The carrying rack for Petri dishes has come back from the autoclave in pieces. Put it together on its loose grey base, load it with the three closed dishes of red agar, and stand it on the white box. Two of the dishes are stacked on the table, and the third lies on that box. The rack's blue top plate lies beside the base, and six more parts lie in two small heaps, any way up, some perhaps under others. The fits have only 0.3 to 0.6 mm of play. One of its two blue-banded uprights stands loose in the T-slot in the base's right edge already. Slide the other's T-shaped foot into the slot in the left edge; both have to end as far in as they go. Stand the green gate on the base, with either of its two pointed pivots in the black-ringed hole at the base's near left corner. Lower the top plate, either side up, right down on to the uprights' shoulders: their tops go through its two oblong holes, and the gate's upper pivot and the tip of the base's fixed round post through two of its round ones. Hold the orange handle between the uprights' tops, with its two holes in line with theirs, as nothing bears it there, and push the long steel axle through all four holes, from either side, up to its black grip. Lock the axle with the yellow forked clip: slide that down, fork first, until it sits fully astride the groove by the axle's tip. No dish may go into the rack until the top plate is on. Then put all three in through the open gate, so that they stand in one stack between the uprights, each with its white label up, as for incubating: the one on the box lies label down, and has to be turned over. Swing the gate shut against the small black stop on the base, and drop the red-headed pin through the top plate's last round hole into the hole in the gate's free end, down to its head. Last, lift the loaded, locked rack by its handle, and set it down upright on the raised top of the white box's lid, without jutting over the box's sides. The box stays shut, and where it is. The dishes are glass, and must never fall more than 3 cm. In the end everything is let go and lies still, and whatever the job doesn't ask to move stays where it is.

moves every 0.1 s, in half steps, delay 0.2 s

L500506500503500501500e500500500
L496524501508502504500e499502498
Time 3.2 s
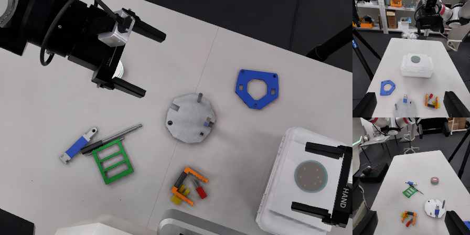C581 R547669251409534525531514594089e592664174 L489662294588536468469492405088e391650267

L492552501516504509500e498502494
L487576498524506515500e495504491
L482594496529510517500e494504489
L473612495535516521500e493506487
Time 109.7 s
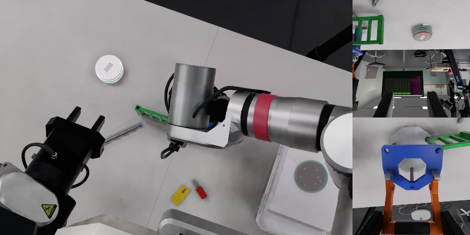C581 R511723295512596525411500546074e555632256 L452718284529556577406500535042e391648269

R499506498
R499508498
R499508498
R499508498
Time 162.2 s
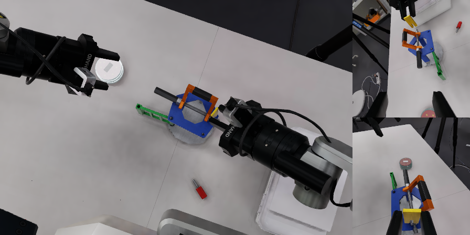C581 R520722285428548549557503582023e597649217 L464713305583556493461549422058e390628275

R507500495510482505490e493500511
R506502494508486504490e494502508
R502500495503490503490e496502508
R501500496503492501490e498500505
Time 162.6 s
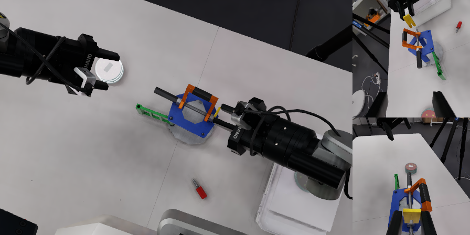C581 R521721284420542543547499588023e596649219 L464713305583556493461549422058e390628275

Re499500503
hold
hold
hold
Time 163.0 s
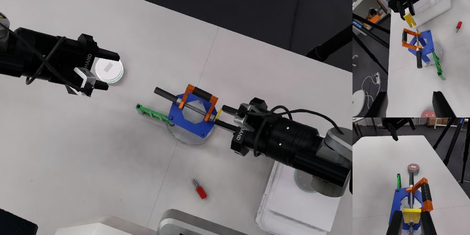C581 R522721284419541541545499589023e596649219 L464713305583556493461549422058e390628275

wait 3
R500502500
R500504500
R500506500
R500508500
R499508498
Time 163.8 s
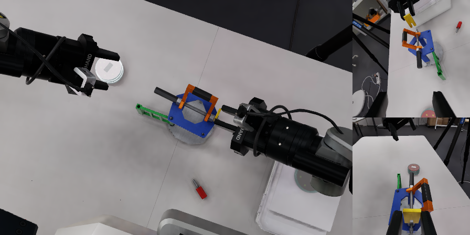C581 R521722284418541541544499590023e596649220 L464713305583556493461549422058e390628275

R501508497
R501508497
R501508497
R499508498498498501490
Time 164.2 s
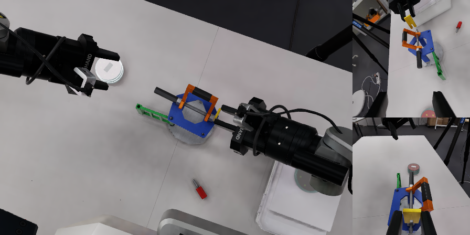C581 R521723284418541541544499590023e595650220 L464713305583556493461549422058e390628275

R500510500
R500508500
R502506499
R501508497
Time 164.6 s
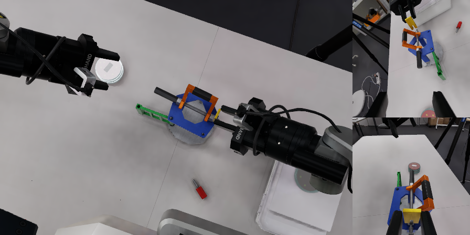C581 R521724284418541540544499590023e594651221 L464713305583556493461549422058e390628275

R501510497
R499508498
R499508498
R501510496
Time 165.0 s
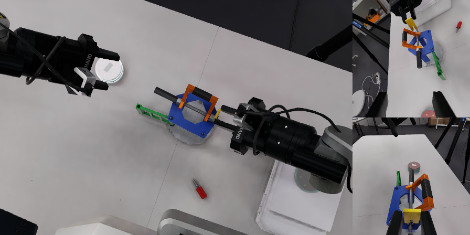C581 R521725284418541540544499590023e593652221 L464713305583556493461549422058e390628275

R501510497
R501508497
R499506496
R501508496
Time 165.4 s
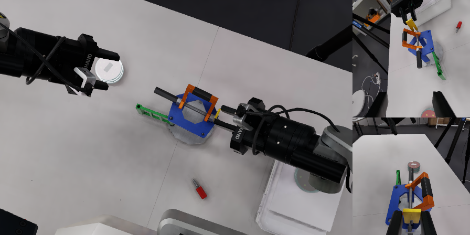C581 R521726285418541540544499590023e593652221 L464713305583556493461549422058e390628275

R501508497
R499508498
R497508499
R497506499
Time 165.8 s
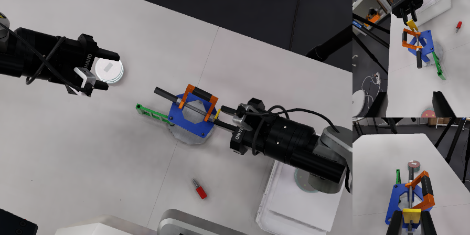C581 R521727284418541540544499590023e592653221 L464713305583556493461549422058e390628275

R499504496
R499506496
R499508496
R499508498
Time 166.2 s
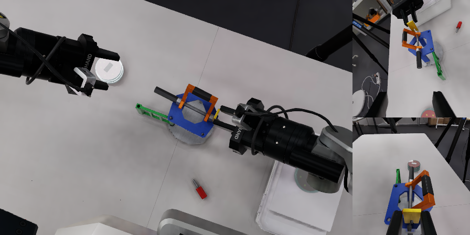C581 R521728284418541540544499590023e592654221 L464713305583556493461549422058e390628275

R501508497
R501508497
R500500500
hold
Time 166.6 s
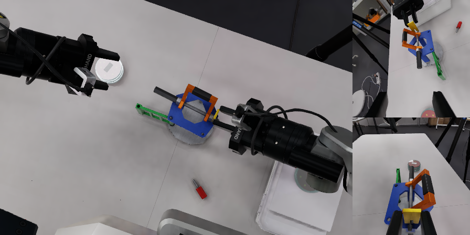C581 R521729285418540540543499590023e592654221 L464713305583556493461549422058e390628275

hold
hold
hold
R501502497
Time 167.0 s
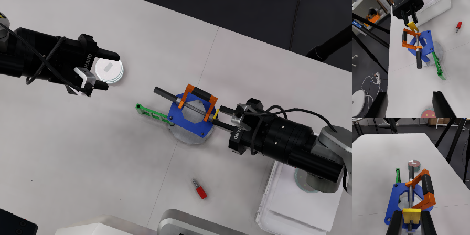C581 R521729284418541540544499590023e591654221 L464713305583556493461549422058e390628275

R501504497
R501504497
R501506497
R499506498
R499508498
R499508498
R499508498
R499508498
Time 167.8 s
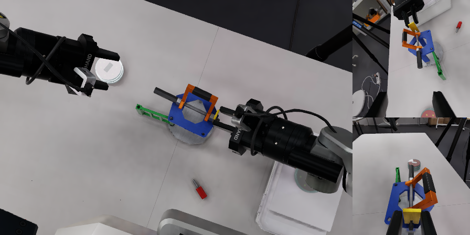C581 R521730284418541540543500590023e591655221 L464713305583556493461549422058e390628275

R499506498
R499506498
R500508500
R500506500
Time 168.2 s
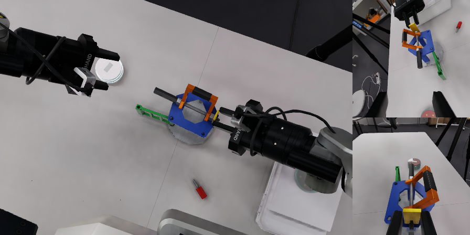C581 R521731284418541540544499590023e590656221 L464713305583556493461549422058e390628275

R499506498
R499508498
R499506498
R499506498
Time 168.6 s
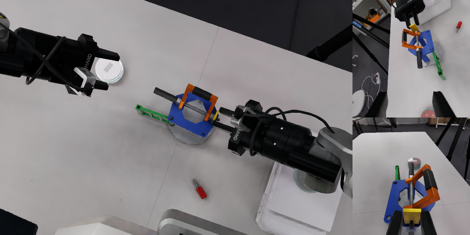C581 R521732284418541540544499590023e590656222 L464713305583556493461549422058e390628275

R499506498
R499506498
R502508499
R500500500
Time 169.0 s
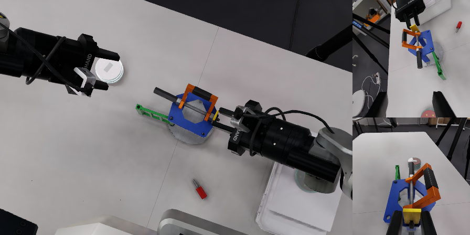C581 R521732284418541540543499590023e590657222 L464713305583556493461549422058e390628275

hold
hold
hold
hold
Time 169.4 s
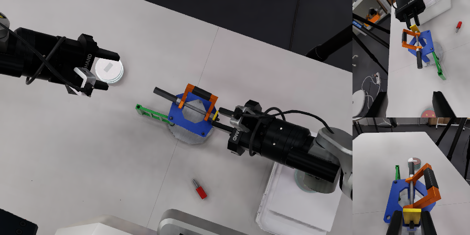C581 R521732284418541540543499590023e589657222 L464713305583556493461549422058e390628275

R500502500501500502540
R500500500501500502540
R500500500500500500540
R498500501500500500539
R501500502500500500524
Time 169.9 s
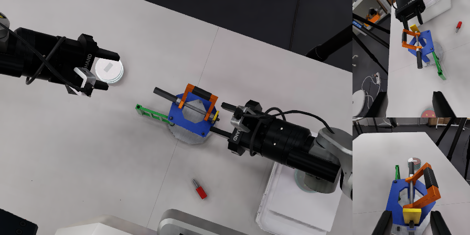C581 R521733284418541540543500590064e589657222 L464713305583556493461549422058e390628275

R501500502500500500511
hold
hold
hold
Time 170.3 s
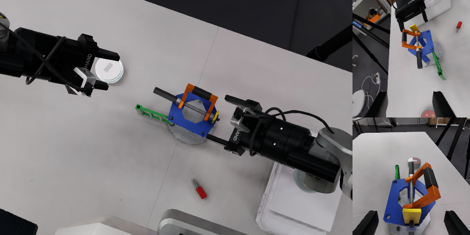C581 R521733284418541540544499590087e591655220 L464713305583556493461549422058e390628275

R525470487
R550442474
R562432472
R554430468
R553428469
R553426469
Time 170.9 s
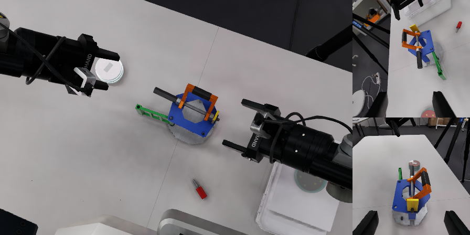C581 R532719278418541540544500590087e600644215 L464713305583556493461549422058e390628275

R553426469
R553428469
R530458483
R509488497
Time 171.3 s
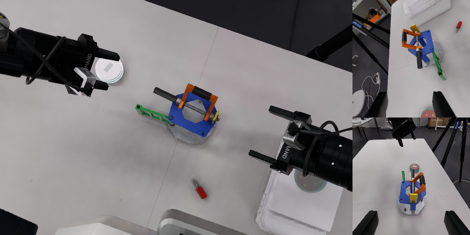C581 R543704272418541540544500590087e607632207 L464713305583556493461549422058e390628275

R499500498
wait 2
R501502502e500500500
R503502509499504498500e500500500
R505504521499512496500e500500500
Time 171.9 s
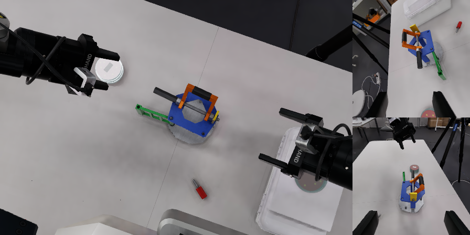C581 R544702271418541540543500590087e608628205 L464713305583556493461549422058e390628275

R509506531498518494500e500500500
R515508537497520492500e501500502
R521510541495524491500e499500503
R526512544492528490500e499498503
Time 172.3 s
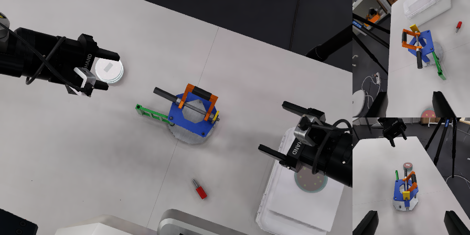C581 R546704277425545548554499584087e608628205 L464713305583556493461549422058e390628275

R528514543492530490500e499498504
R532518537490532489500e499500504
R533524528483532487500e499500503
R537526521480532486500e499500504
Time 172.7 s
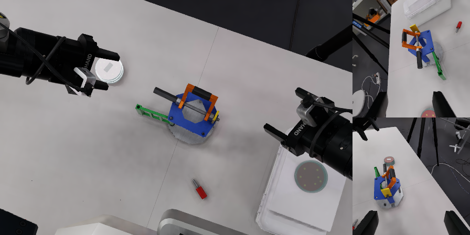C581 R553708286442554560571499570087e608628206 L464713305583556493461549422058e390628275

R538528510478532486500e499498504
R537530497474532486500e499498504
R534532484471528485500e499500504
R530532470467526486500e499500503
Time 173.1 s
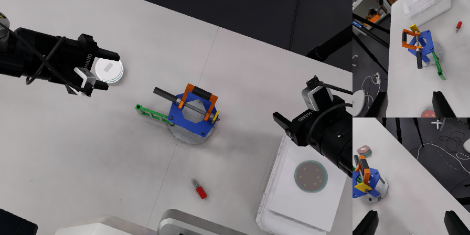C581 R562714288464571561586501550087e608627207 L464713305583556493461549422058e390628275

R526530459466524487500e499500504
R522526448466520487500e499498504
R517520441466516487500e499498504
R513514436464514487500e499498503
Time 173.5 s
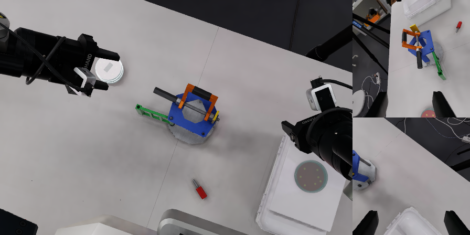C581 R569721279483588545594502533087e607627207 L464713305583556493461549422058e390628275

R510510433464510489500e499500503
R506506434467508491500e499498503
R504500435469506492500e499498503
R501496442472504493500e499498503
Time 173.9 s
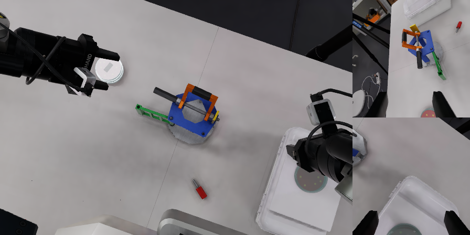C581 R572724264494598521597501524087e607627208 L464713305583556493461549422058e390628275

R502494451476502493500e499500503
R500494460481500494500e499500503
R500494470486500496500e500500500
R498496484493500498500e500500500
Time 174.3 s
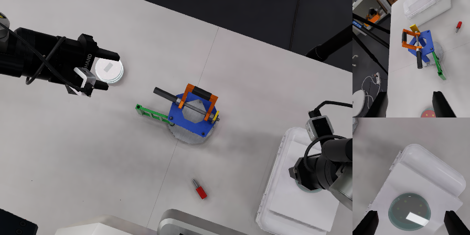C581 R572723253500600503598500522087e607627208 L464713305583556493461549422058e390628275

R498498494e500500500
hold
hold
hold
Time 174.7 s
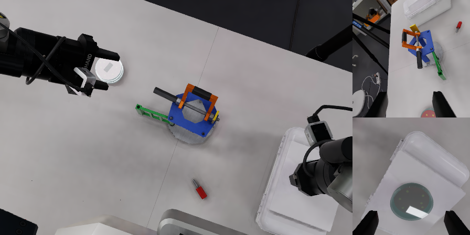C581 R572723251500600500598500522087e607627208 L464713305583556493461549422058e390628275

hold
R499502498
R500506500
R500508500
R502508499
R501508497
R500508500
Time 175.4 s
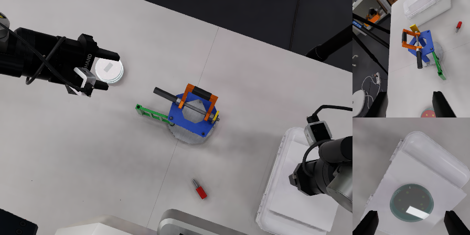C581 R572723251500600500598500522087e607627209 L464713305583556493461549422058e390628275

R500508500
R502506499
R501508497
R502508499
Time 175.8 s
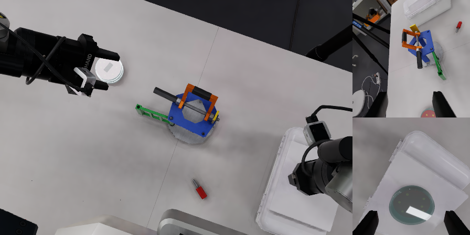C581 R572725251500600500598500522087e607628209 L464713305583556493461549422058e390628275

R500508500
R500506500
R501506497
R501508497
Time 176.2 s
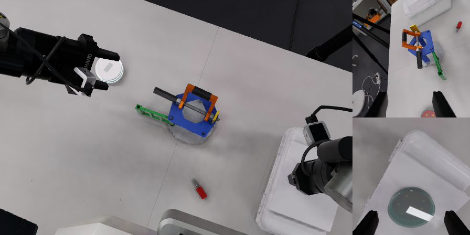C581 R572726251500600500598500522087e607629209 L464713305583556493461549422058e390628275

R501508497
R500508500
R502508499
R501508497
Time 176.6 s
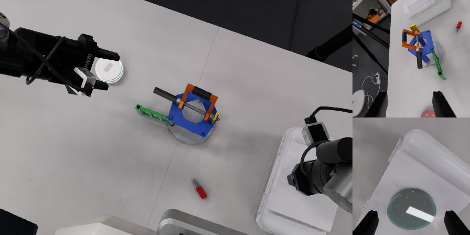C581 R572727251500600500598500522087e607629209 L464713305583556493461549422058e390628275

R501508497
R500508500
R500508500
R499508498
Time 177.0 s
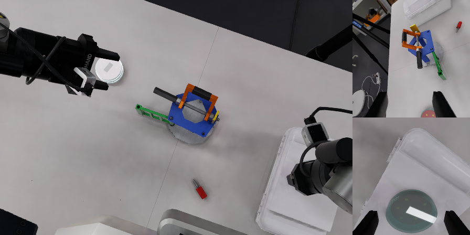C581 R572728251500600500598500522087e606630210 L464713305583556493461549422058e390628275

R501508497
R502508499
R502508499
R499508498
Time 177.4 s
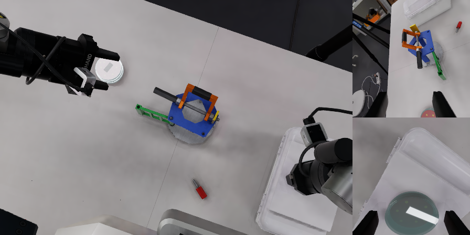C581 R572729251500600500598500522087e606631210 L464713305583556493461549422058e390628275

R499508498
R502508499
R502506499
hold
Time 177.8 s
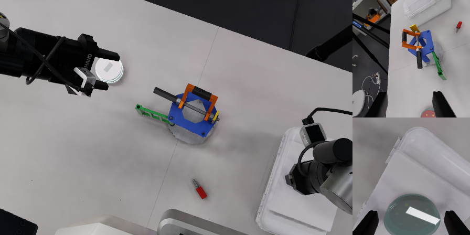C581 R572731251500600500598500522087e606632210 L464713305583556493461549422058e390628275

hold
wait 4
R500500500500500500468
R500500500500500500468
R500500500500500500480
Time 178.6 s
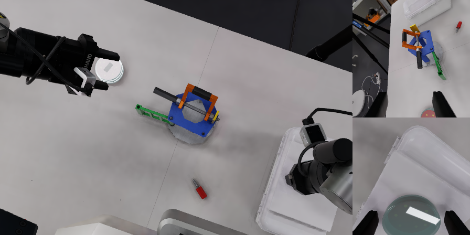C581 R572731251500600500598500522075e606632210 L464713305583556493461549422058e390628275

R500500500500500500484
R500500500500500500484
R500500500500500500484
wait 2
R500492500
R500484500
R501460502
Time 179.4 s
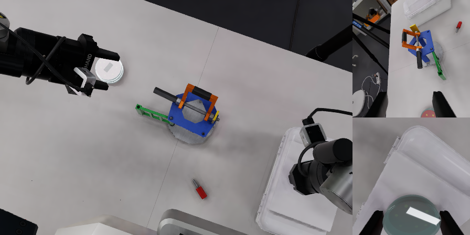C581 R572731250500600499598500522072e606631210 L464713305583556493461549422058e390628275

R501438504
R502424506
R500416506
R500448506
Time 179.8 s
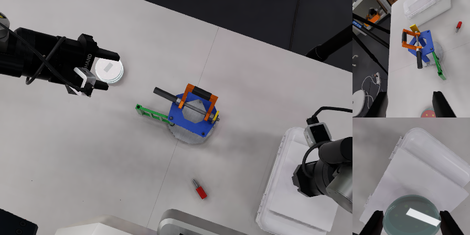C581 R572720250500600499598500522072e607626208 L464713305583556493461549422058e390628275

R500484506
hold
hold
R481496513503498508490e499502504
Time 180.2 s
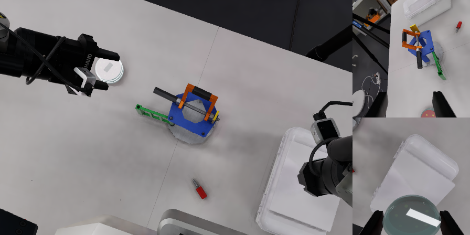C581 R572714251500600500598500522072e608623208 L464713305583556493461549422058e390628275

R426488549513494525490e495516517
R358466597526490548490e489532534
R307432626535490568490e480546545
R285388642542492583490e474556547
R291346642546496588490e468560547
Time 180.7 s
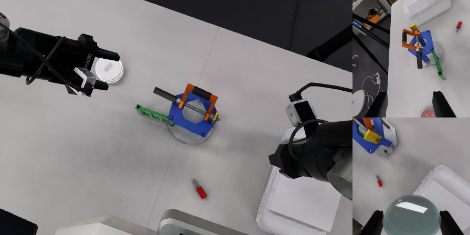C581 R545706269467593515591527530072e605628213 L464713305583556493461549422058e390628275

R325316630543504586490e464558542
R375314608538510578490e466552535
R425344582528512560490e473540525
R466402548515508537490e482526515
